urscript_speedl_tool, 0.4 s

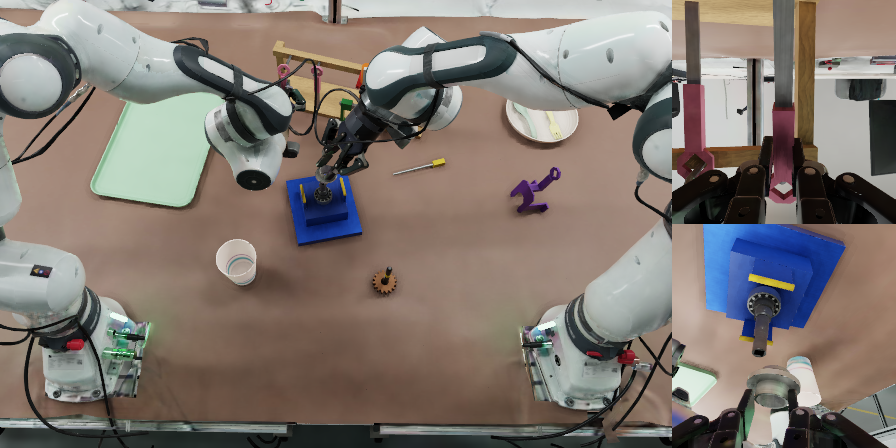R -6 890 566, -58 76 -31, 49 2 -87, 29. L -113 934 840, 11 27 96, -99 1 11, 13. Camera 1100, 2 90 44, 100 -2 0

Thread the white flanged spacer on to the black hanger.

speedl(in_tool([0.003, 0.268, -0.033, -0.36, -0.05, -0.40]), a=5) # right
rq_move(254) # right
speedl(in_tool([0.000, -0.001, 0.000, 0.00, 0.00, 0.00]), a=5) # left
rq_move(255) # left
